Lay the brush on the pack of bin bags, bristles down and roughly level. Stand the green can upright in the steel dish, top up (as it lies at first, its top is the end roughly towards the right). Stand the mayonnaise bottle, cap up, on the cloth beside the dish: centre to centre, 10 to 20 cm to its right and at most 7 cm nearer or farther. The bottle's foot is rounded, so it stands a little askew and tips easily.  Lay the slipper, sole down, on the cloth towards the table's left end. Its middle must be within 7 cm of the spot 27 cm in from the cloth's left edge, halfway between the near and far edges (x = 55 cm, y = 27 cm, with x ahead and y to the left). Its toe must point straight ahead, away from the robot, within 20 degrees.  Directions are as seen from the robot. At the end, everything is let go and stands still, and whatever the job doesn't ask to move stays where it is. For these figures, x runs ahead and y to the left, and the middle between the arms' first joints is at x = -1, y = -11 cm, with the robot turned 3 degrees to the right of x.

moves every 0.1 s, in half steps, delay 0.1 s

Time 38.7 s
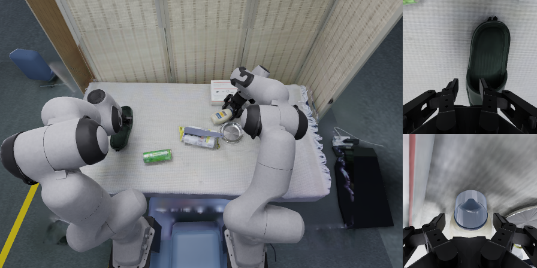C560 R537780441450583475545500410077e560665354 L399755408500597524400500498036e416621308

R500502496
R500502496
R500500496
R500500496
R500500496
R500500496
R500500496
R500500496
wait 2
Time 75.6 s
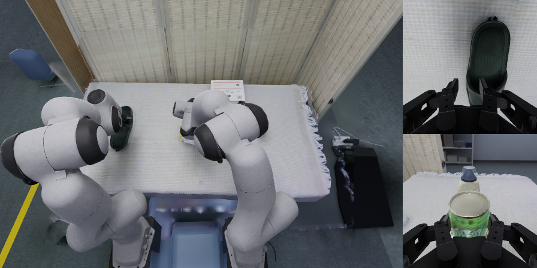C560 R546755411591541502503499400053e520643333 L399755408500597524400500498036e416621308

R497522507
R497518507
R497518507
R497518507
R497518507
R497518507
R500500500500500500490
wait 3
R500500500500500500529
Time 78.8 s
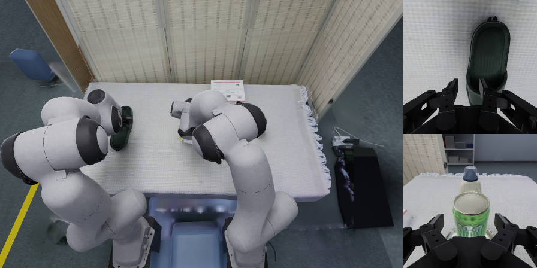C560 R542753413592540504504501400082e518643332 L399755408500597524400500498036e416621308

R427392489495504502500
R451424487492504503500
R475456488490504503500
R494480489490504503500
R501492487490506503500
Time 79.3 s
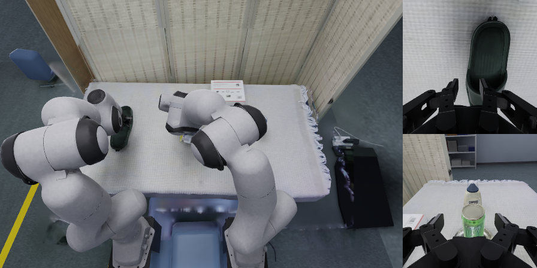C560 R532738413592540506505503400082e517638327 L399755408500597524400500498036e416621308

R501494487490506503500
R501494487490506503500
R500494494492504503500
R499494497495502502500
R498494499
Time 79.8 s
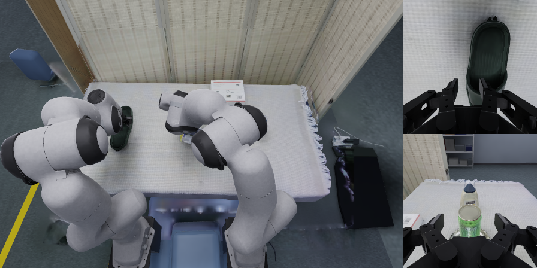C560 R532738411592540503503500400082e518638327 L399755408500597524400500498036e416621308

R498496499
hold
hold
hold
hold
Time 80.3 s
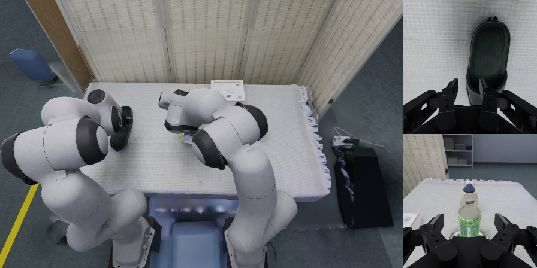C560 R532738412591541502503499400082e518638327 L399755408500597524400500498036e416621308

hold
hold
hold
hold
hold
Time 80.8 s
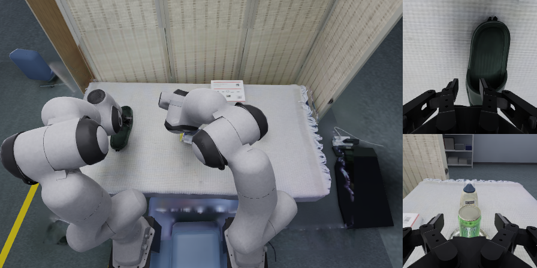C560 R532738412591541502503499400082e518638327 L399755408500597524400500498036e416621308

hold
hold
hold
hold
hold
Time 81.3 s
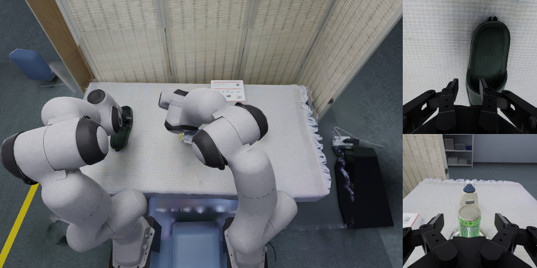C560 R532738412591541502503499400082e518638327 L399755408500597524400500498036e416621308

done
